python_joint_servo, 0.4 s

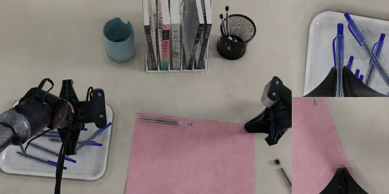R joints -18 119 -54 49 61 -110, 291 -243 15, -4 69 -73, 80 -41 -43, 0. L joints -25 95 -46 3 30 60, 291 177 58, 25 -6 -97, -97 -9 -24, 7. Camera 3 -4 853, 40 2 -92, 1 -100 -2
right.servo_j([-0.319, 2.077, -0.940, 0.859, 1.069, -1.919])
right.gripper.move(0.000)
left.servo_j([-0.431, 1.658, -0.796, 0.044, 0.524, 1.049])
left.gripper.move(0.007)

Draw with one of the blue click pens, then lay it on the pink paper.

right.servo_j([-0.315, 2.088, -0.939, 0.849, 1.060, -1.913])
left.servo_j([-0.584, 1.621, -0.744, 0.122, 0.304, 0.813])
left.gripper.move(0.000)
